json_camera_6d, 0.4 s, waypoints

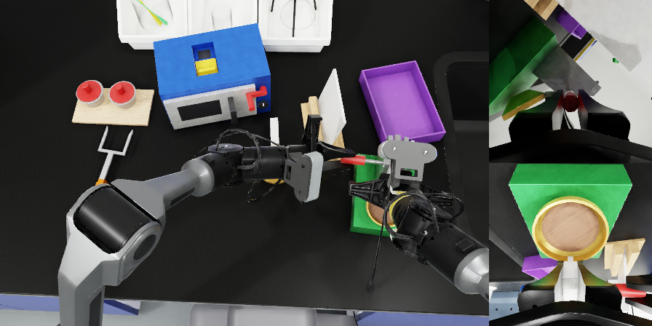R 262 32 795, 13 -26 96, -99 -12 11, 16. L 183 -7 806, 97 -5 24, 5 -92 -40, 15. Camera 845, -5 -41 -91
{"right": {"position": [0.262, 0.032, 0.795], "rotation": [-0.084, 0.960, 0.268, -0.987, -0.117, 0.108], "gripper": 0.016}, "left": {"position": [0.183, -0.007, 0.806], "rotation": [-0.238, -0.400, 0.885, 0.053, -0.915, -0.400], "gripper": 0.015}}

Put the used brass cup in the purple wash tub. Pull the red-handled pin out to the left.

{"right": {"position": [0.261, 0.036, 0.787], "rotation": [-0.084, 0.960, 0.268, -0.987, -0.117, 0.110], "gripper": 0.004}, "left": {"position": [0.159, -0.007, 0.809], "rotation": [-0.247, -0.398, 0.884, 0.049, -0.916, -0.399], "gripper": 0.005}}
